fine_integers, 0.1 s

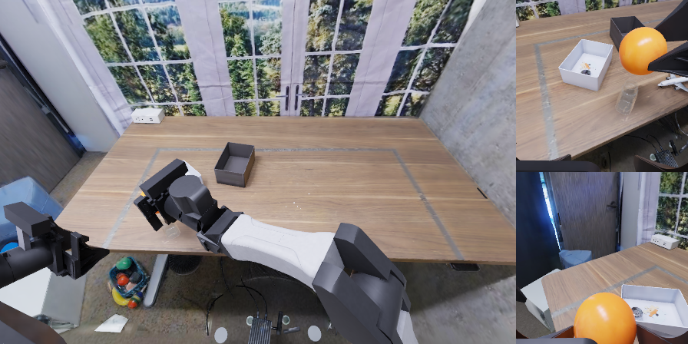R 354 299 175, 53 83 -14, 84 -54 0, 73. L 248 439 133, 78 -38 -50, -43 -90 2, 73. Camera 17 32 637, 69 2 -72, 2 -100 -1
35390,29912,17541,-17478,-9555,-15138,7282,24818,43871,13312,24763,-5440,14202,7324

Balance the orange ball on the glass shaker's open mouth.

35375,30058,16511,-17689,-9617,-14989,6959,24830,43899,13306,24773,-5457,14213,7400
